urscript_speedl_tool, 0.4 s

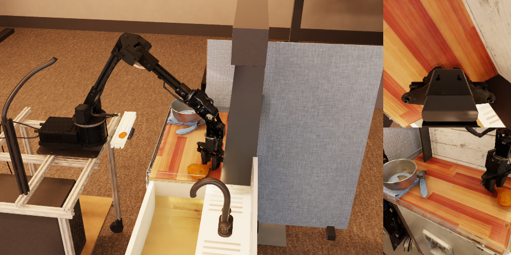R 55 747 1010, 3 100 -1, 76 -3 -65, 21. Camera 761, 0 53 85, 100 0 0

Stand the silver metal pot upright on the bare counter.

speedl(in_tool([0.129, -0.118, -0.044, 0.02, -0.01, 0.10]), a=5)
rq_move(255)
